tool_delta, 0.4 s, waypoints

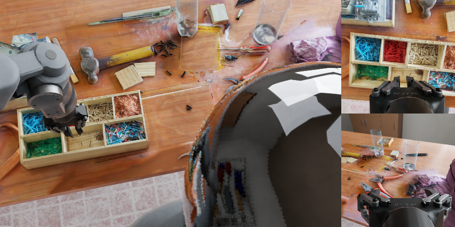R 343 855 403, -38 57 73, 88 -1 47, 102. L -223 934 346, 0 100 0, 96 0 28, 16. Camera 1009, 0 92 39, 100 0 0

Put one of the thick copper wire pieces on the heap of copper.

L490501540500500500499
